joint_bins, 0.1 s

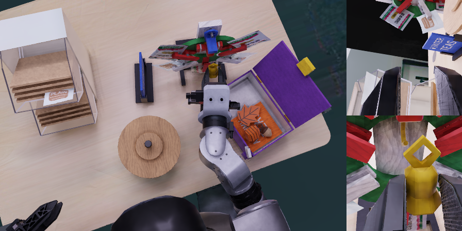R joints -2 -7 8 -44 15 45 -40, 305 -192 152, 91 -36 -21, -36 -93 5, 18. L joints 25 80 6 8 70 -69 69, 152 192 167, 42 -91 -1, -17 -7 -98, 20. Camera 93 -26 968, 19 -7 -98, -34 -94 0

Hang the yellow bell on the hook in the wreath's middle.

127 128 127 130 128 127 128 10 128 128 128 128 128 128 128 62
